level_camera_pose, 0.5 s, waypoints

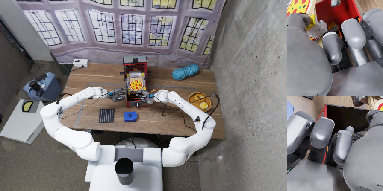R -28 1158 716, -94 7 33, -4 -99 10, 32, tips -46 -143 236, -43 -185 237, -15 -137 142, 7 -135 145, 23 -142 130. L -97 1148 734, 97 0 25, 0 100 0, 25, tips -36 147 230, -36 184 231, -12 139 145, 10 140 147, 28 145 133. Camera 1350, 2 86 52, 100 -2 0
R493790429406507533496401510032t500500500i500500500m500500500r500500500l500500500 L476787433597500525500600500025t500500500i500500500m500500500r500500500l500500500

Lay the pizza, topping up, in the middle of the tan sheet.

R493789431406506533497401510035 L476787434597500524500600499000t500499500
